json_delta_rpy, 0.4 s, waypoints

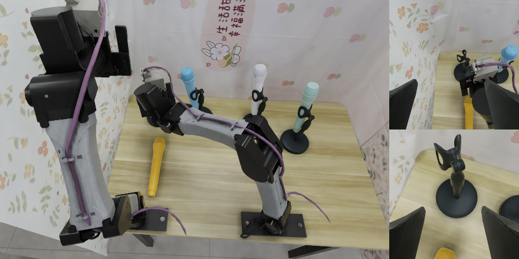R 371 191 182, 87 27 -41, 31 -95 2, 72. L 268 258 472, 95 2 -33, 2 -100 0, 86. Camera -181 41 857, 55 1 -84, 4 -100 2

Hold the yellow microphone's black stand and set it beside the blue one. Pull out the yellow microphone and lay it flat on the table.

{"right": {"position": {"x": -2.1, "y": -0.8, "z": 0.1}, "rotation": {"roll": 0.5, "pitch": 0.2, "yaw": -0.2}}, "left": {"position": {"x": 0.0, "y": 0.0, "z": -0.1}, "rotation": {"roll": 0.0, "pitch": 0.1, "yaw": -0.1}, "grip": 1.00}}
